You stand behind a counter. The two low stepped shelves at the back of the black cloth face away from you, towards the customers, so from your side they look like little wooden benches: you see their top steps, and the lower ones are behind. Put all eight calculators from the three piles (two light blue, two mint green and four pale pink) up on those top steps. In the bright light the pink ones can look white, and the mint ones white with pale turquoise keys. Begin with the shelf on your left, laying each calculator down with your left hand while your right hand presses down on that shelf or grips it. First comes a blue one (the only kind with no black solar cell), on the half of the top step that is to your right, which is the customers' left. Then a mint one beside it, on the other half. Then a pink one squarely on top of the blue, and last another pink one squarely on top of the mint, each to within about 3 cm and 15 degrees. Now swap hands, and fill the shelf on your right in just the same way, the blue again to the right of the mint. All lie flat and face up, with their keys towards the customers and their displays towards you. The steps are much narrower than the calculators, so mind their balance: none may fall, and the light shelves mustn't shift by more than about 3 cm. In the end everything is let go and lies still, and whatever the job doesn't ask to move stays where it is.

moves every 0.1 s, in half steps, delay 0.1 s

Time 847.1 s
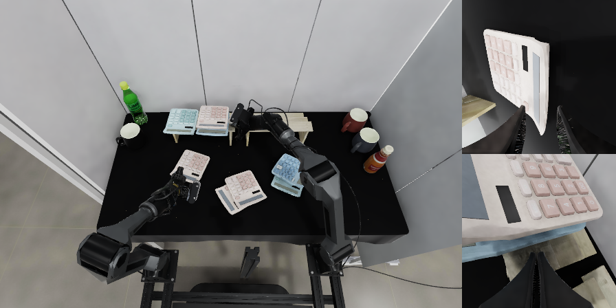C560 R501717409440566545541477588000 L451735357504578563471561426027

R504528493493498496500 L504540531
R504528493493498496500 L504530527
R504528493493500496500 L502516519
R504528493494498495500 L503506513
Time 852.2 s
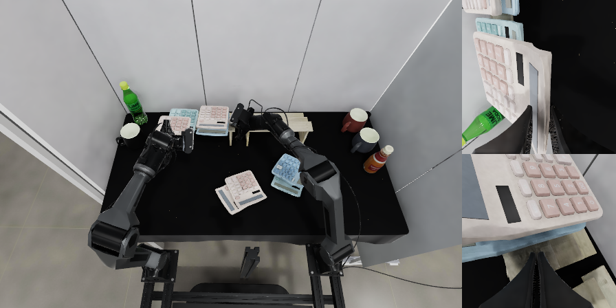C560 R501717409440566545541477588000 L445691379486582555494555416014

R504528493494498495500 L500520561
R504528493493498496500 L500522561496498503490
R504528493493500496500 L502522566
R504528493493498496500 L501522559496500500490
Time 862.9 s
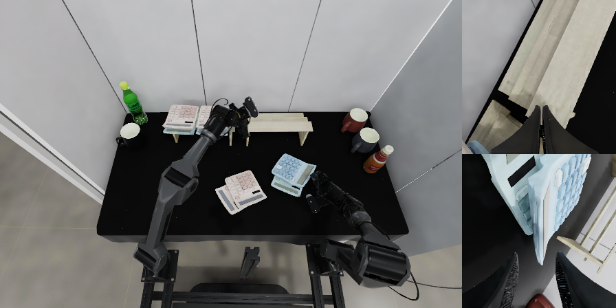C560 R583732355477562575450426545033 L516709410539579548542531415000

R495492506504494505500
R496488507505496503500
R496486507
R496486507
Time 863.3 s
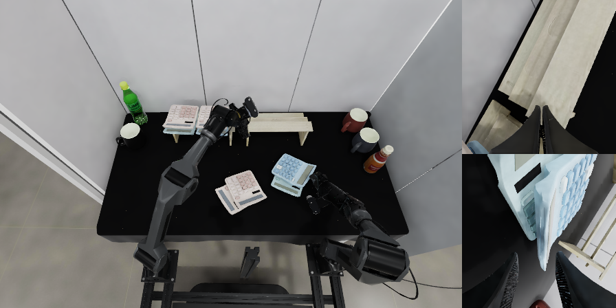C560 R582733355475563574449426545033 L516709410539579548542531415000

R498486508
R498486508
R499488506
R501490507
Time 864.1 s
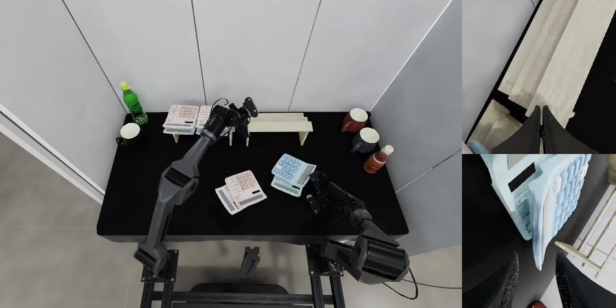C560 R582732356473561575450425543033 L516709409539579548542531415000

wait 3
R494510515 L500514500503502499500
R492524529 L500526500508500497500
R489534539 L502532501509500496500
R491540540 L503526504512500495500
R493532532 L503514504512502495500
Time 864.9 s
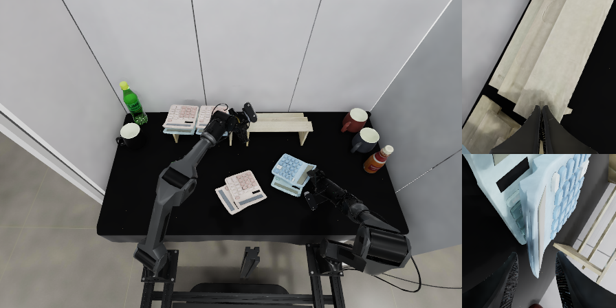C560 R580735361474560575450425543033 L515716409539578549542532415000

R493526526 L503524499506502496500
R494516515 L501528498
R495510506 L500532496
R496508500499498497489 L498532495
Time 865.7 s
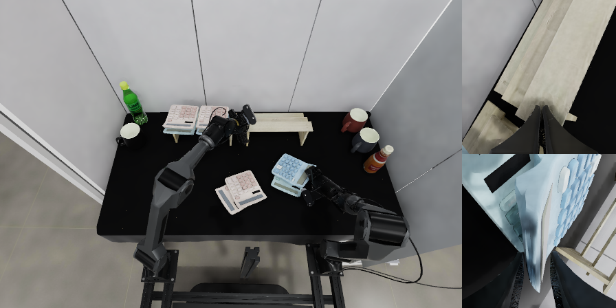C560 R580738364474561575450425543023 L515715409542573553543536417000

R498504499 L496532494493502505500
L496532494493502505500
L496530494493502505500
R500500500500498500477 L496528494494502504500
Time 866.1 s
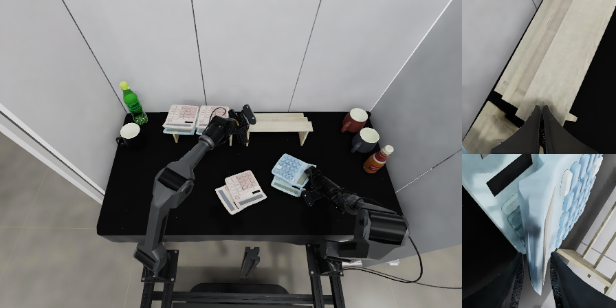C560 R579738364474561575450425543023 L516715409542573553543536417000

R500500500500498500477 L498528495494500504500
R500502500500500500484 L498526495494500504500
R498500499500500500484 L498526495494500504500
R500500500500500500484 L498526495494500504500
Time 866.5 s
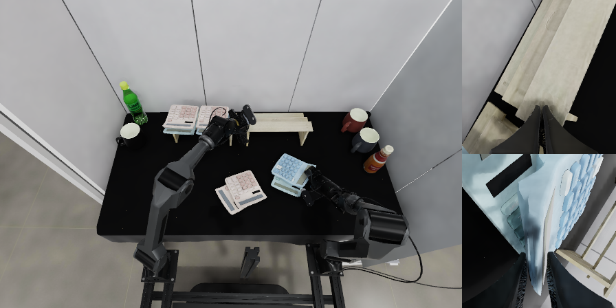C560 R579738364474561575449425543017 L516715409542573553542536417000

R503486499 L496526495494500504500
R501474498 L496526494494500504500
R501474498 L498526495494500504500
R503468504 L498526495494500504500
R504464506 L498526495494500504500
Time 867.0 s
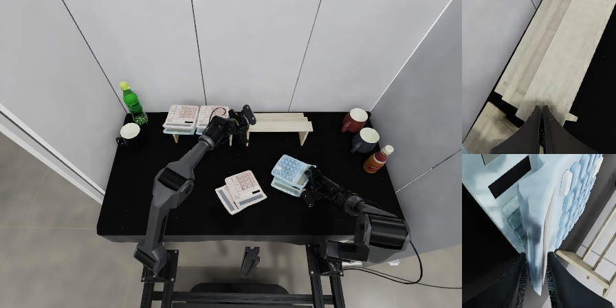C560 R579737363473563573449426544017 L516715409542573553542536417000

R503462508 L496526495494500504500
R501464507 L498526495494500504500
R502468505 L498526495494500504500
R504468506 L496526495494500504500
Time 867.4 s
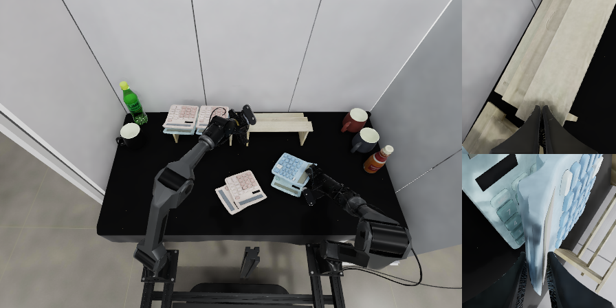C560 R579733363473563573449426544017 L516715409542573553542536417000

R504468506 L496526494494500504500
R504472506 L498526495494500504500
R504476506 L498526495494500504500
R504482506 L496526494494500504500
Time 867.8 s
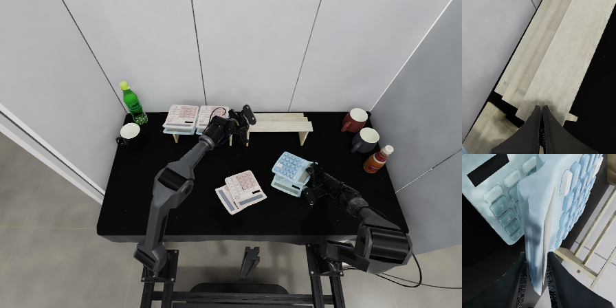C560 R579731363473563573449426544017 L516715409542573553542536417000

R504482506 L496526494494500504500
R504482506 L496526495494500504500
R505482507 L497526496494500504500
R504488506 L498526495494500504500
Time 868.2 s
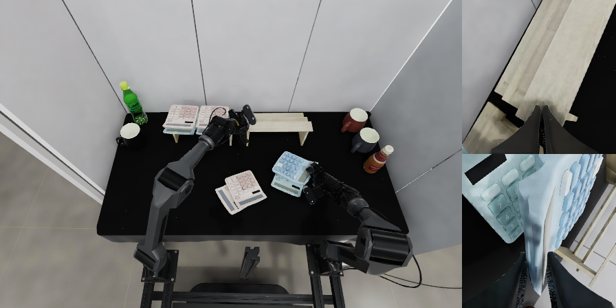C560 R579730363473562574449426544017 L516715409542573553542536417000

R503492504 L498524495494500504500
L496526494494500504500
L496526495494500504500
L497526496494500504500
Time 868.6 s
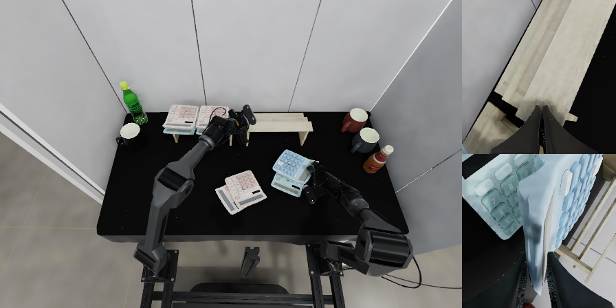C560 R579729364474561575450425543017 L516715409542573553542536417000

L498526495494500504500
L496524494494500504500
R500484500501510498490 L496526494494500504500
R500466500504520497490 L498526495494500504500
R501446498507532499490 L498526495494500504500
R504432497508542502490 L496526495494500504500
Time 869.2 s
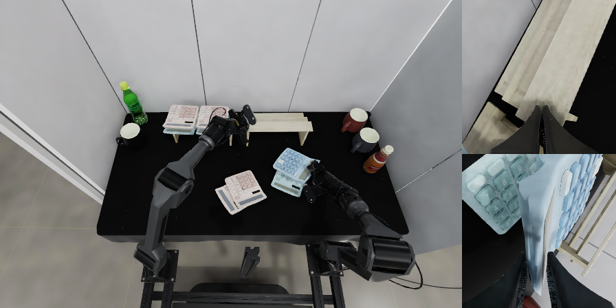C560 R579724364481560578451425545017 L516715409542573553542536417000

R506426501506546505490 L496526494494500504500
R508426502505548507490 L498526495494500504500
R510432516502550505490 L497526496494500504500
R510436528498550504490 L496526495494500504500
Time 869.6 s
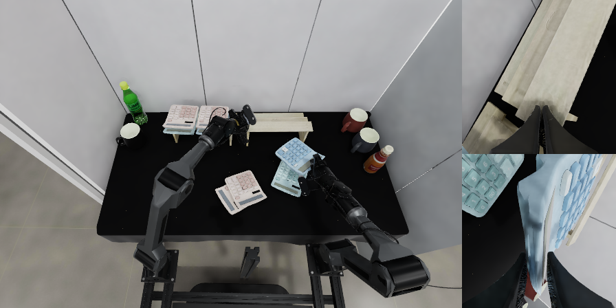C560 R579712365500556583466422553017 L516715409542573553542536417000

R508450547496550500490 L498526495494500504500
R502470557490548497490 L498526495494500504500
R497490568489548495490 L496526495494500504500
R494500573490546493490 L496526494494500504500
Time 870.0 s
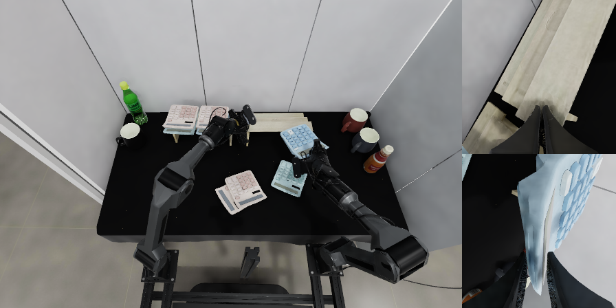C560 R579703374521558579481423561017 L516715409542573553542536417000

R496506552492534494490 L496526494494500504500
R497510546495528493490 L498526495494500504500
R497510541497526492490 L498526495494500504500
R497510541497524492490 L496526494494500504500
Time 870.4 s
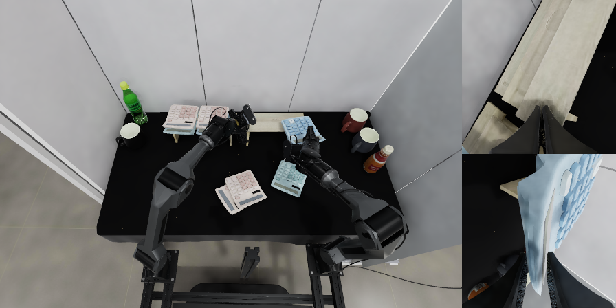C560 R577704383536559572491425566017 L516715409542573553542536417000

R497508537499520493490 L496526495494500504500
R501504525499514493490 L497526496494500504500
R501504521499512493490 L498526495494500504500
R500504518499510493490 L498526495494500504500
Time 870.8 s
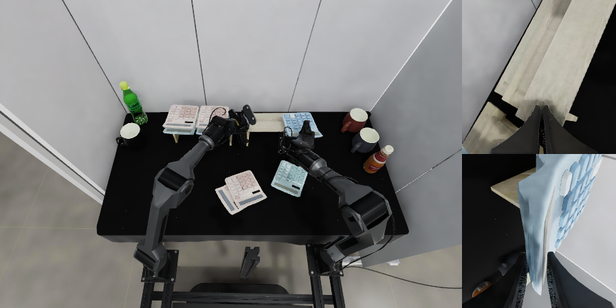C560 R576705388543559569496425566017 L516715409542573553542536417000

R500506518499510493490 L496526495494500504500
R501506516499510493490 L496526494494500504500
R501506516501510494490 L496526494494500504500
R501504516501510494490 L497526496494500504500
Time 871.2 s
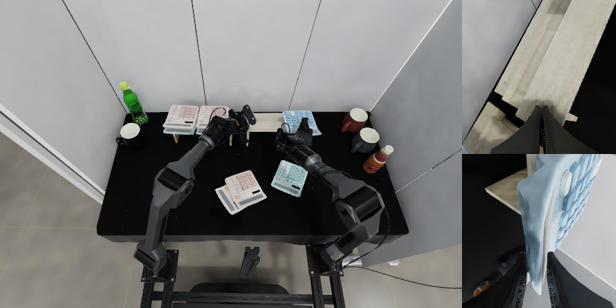C560 R575705391547558566499425566017 L516715409542573553542536417000

R501504512499508493490 L497526496494500504500
R501502507499504493490 L498526495494500504500
R504502502498502495490 L496526494494500504500
L496526494494500504500
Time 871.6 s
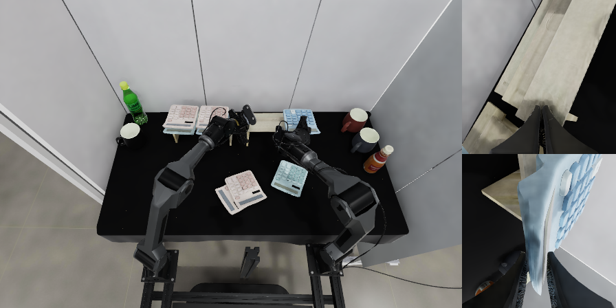C560 R575705393549558565501425566017 L516715409542573553542536417000

L498526495494500504500
R504502500 L497526496494500504500
L496526494494500504500
L498526495494500504500
L498526495494500504500
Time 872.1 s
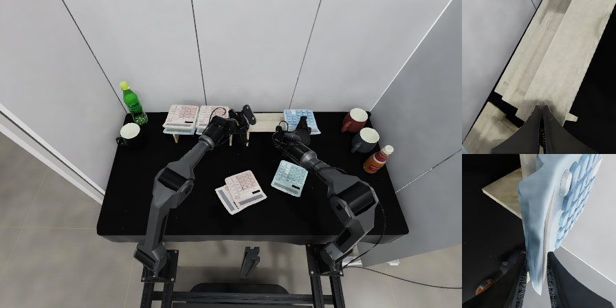C560 R576706392550558564501425567017 L516715409542573553542536417000

L496526494494500504500
L496526495494500504500
L498526495494500504500
L498526495494500504500
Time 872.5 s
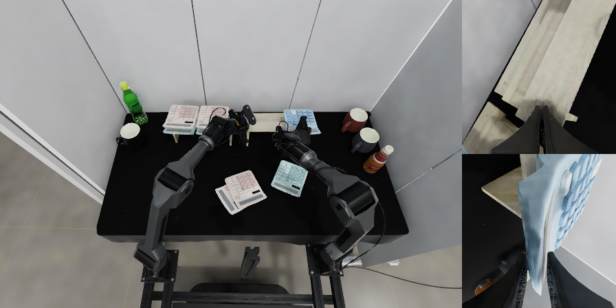C560 R576706393550557565500425567017 L516715409542573553542536417000

L496526495494500504500
R498510504502500501490 L496526494494500504500
R496518507 L498526495494500504500
R495522509504502502490 L497526496494500504500
R495520506 L496526494494500504500
R495520504 L496526494494500504500
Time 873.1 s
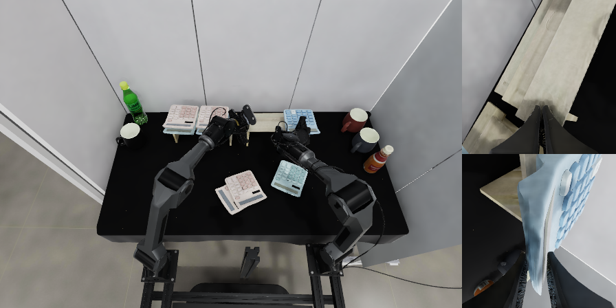C560 R576707394551556565500425566017 L516715409542573553542536417000

R495522502 L497526496494500504500
R497524501 L496526495494500504500
R496524500 L496526494494500504500
R496524500 L498526495494500504500
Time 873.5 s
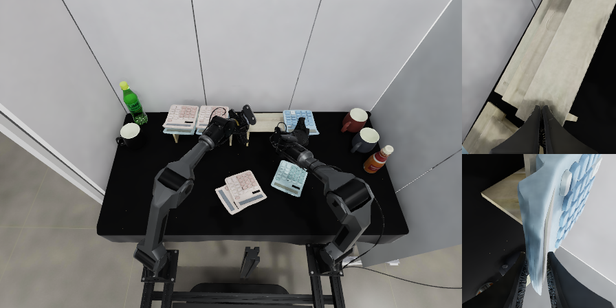C560 R575710394551556565500424565017 L516715409542573553542536417000

R498518499 L498526495494500504500
R498514499 L496526494494500504500
R498510499 L496526494494500504500
R498508499 L497526496494500504500
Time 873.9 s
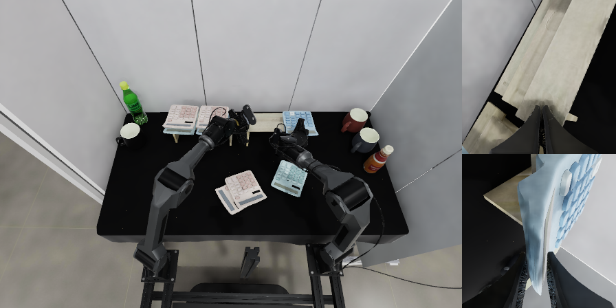C560 R575711394551556565500424565017 L516715409542573553542536417000

R499508497501500503520 L498526495494500504500
R499508497501500503520 L496526494494500504500
R498506499501500503515 L496526495494500504500
R499508497 L496526495494500504500
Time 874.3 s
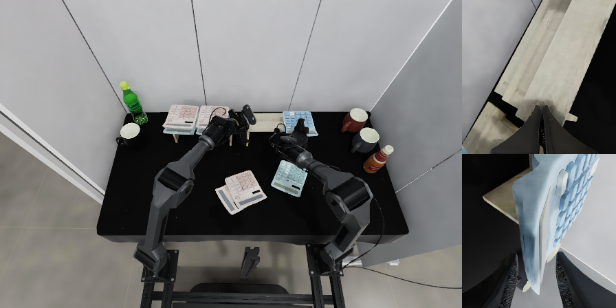C560 R575711395551556566500423564035 L516715409542573553542536417000

R499506497 L498526495494500504500
R500504496 L498526495494500504500
L496526495494500504500
L498526495494500504500
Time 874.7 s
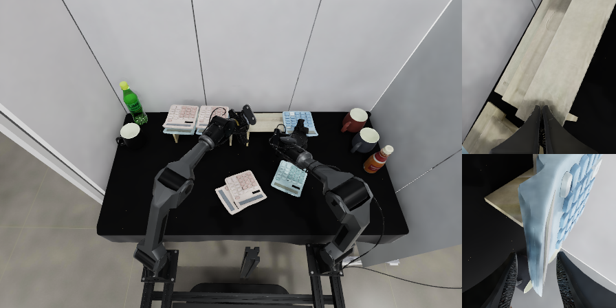C560 R575712394551556566500424565035 L516715409542573553542536417000

L498526495494500504500
L496526494494500504500
L496526494494500504500
L496526495494500504500
L497526496494500504500
L498526495494500504500
L498526495494500504500
R491488486 L496526494494500504500
R480476474 L496526494494500504500
R469470450499500506500 L497526496494500504500
R466470435499498511500 L498526495494500504500
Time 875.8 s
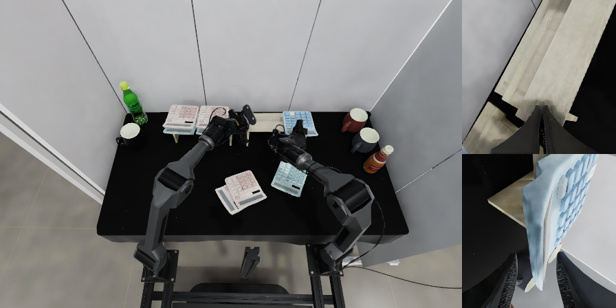C560 R571709391549557567502423564035 L516715409542573553542536417000

R470476435499498511500 L496526495494500504500
R475494431501496516500 L496526495494500504500
R478510426501496521500 L496526494494500504500
R477520418501496525500 L497526496494500504500
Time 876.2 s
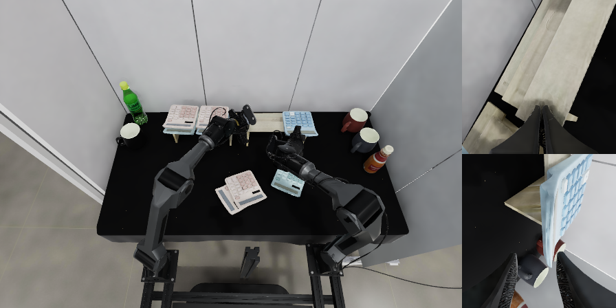C560 R566707379542560568507423564035 L516715409542573553542536417000

R478516442501496521500 L498526495494500504500
R479522444501494521500 L496526494494500504500
R480528438500492522500 L496526494494500504500
R478536428500492527500 L498526495494500504500
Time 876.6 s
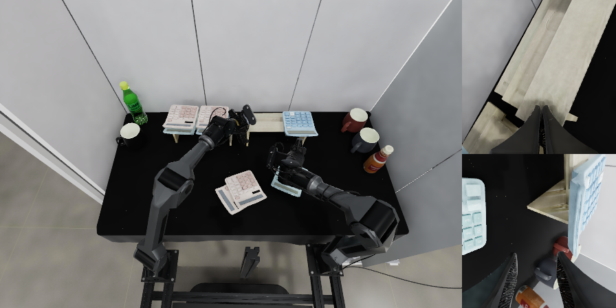C560 R563710368532564569514424564035 L516715409542573553542536417000

R482528443501494521500 L497526496494500504500
R483532446500494522500 L496526495494500504500
R484536440499492524500 L496526494494500504500
R484544431498492526500 L497526496494500504500
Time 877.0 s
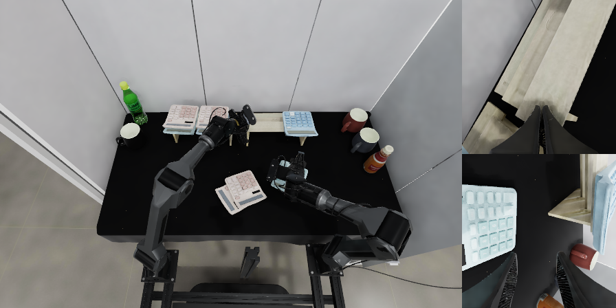C560 R561715357521568570521426564035 L516715409542573553542536417000

R486536448499494520500 L498526495494500504500
R490540450498494521500 L496526494494500504500
R493544452498492521500 L496526495494500504500
R494548450498492521500 L498526495494500504500
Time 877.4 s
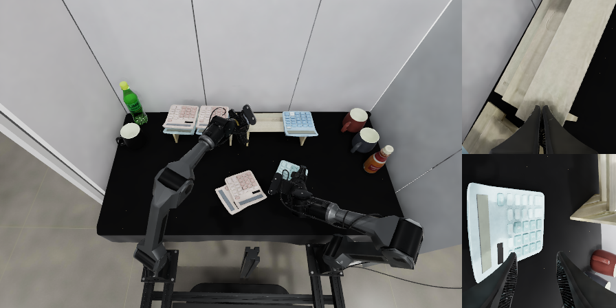C560 R560722348510571570528431566035 L516715409542573553542536417000

R494542459499492520500 L498526495494500504500
R495526475500494513500 L496526494494500504500
R497520483500494509500 L496526494494500504500
R498520486499496506500 L496526495494500504500
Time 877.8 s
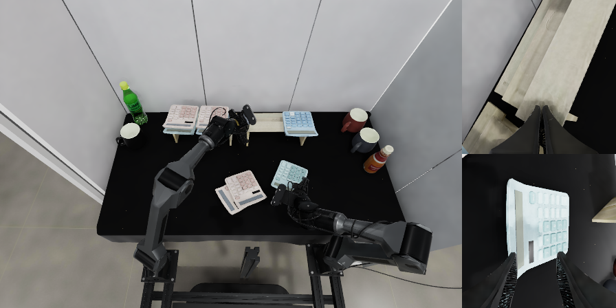C560 R559728342501572569532434568035 L516715409542573553542536417000

R500520487500496504500 L498526495494500504500
R501518489498496504500 L498526495494500504500
R499514493 L496526495494500504500
R499514493499496502500 L496526494494500504500
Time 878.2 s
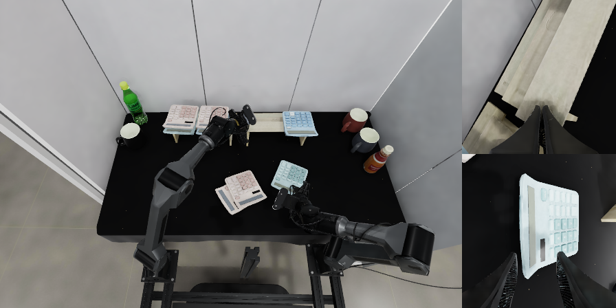C560 R559732339498573568533436570035 L516715409542573553542536417000

R501514494 L496526495494500504500
R501514494501496503500 L498526495494500504500
R500510496 L498526495494500504500
R498504499 L496526494494500504500
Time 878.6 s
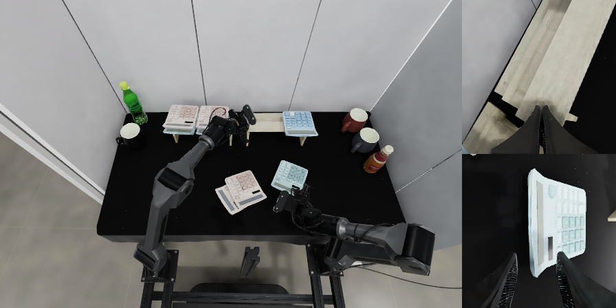C560 R560734338496574568534437570035 L516715409542573553542536417000

L496526494494500504500
L496526495494500504500
L496526495494500504500
L496526494494500504500
L498526495494500504500
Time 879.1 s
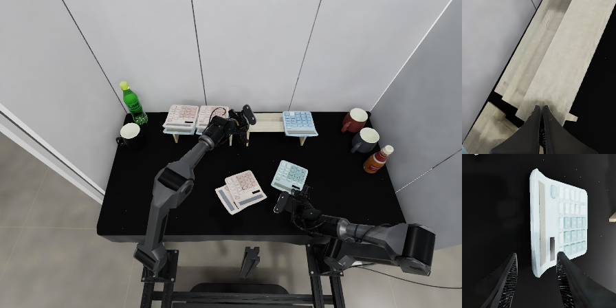C560 R560734338495573568534437570035 L516715409542573553542536417000

L498526495494500504500
L498526495494500504500
L496526494494500504500
R499516511 L496526494494500504500
R497532523499498502500 L498526495494500504500
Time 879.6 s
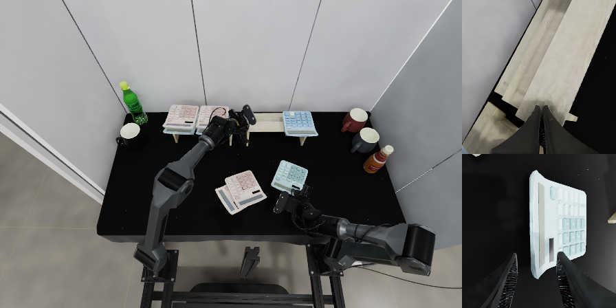C560 R559734338495572569534436569035 L516715409542573553542536417000

R495538531 L498526495494500504500
R495542531 L496526494494500504500
R498534526 L496526494494500504500
R500528522 L497526496494500504500
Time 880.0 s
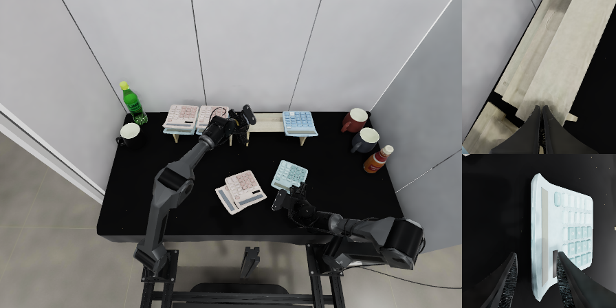C560 R558739342493573568533437571035 L516715409542573553542536417000

R503518513 L497526496494500504500
R504510506 L496526494494500504500
R506506501501502498487 L496526494494500504500
R506506501501502498487 L498526495494500504500
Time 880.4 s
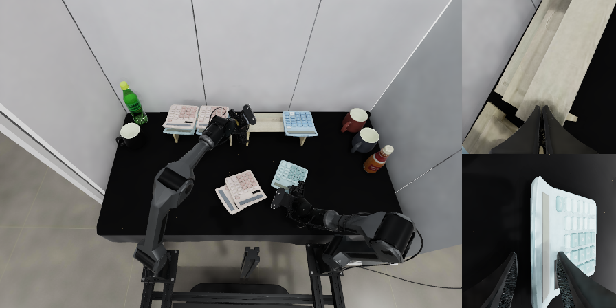C560 R558742345492573568533437571032 L516715409542573553542536417000

R506506501499502497493 L497526496494500504500
R508504502 L496526495494500504500
R506502501 L496526494494500504500
R504502500 L498526495494500504500
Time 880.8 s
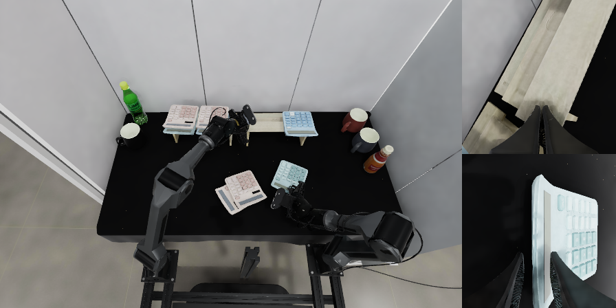C560 R558742344492573568533437571023 L516715409542573553542536417000

L498526495494500504500
L496526494494500504500
R502498501500502500477 L496526494494500504500
R502498501502500501477 L498526495494500504500
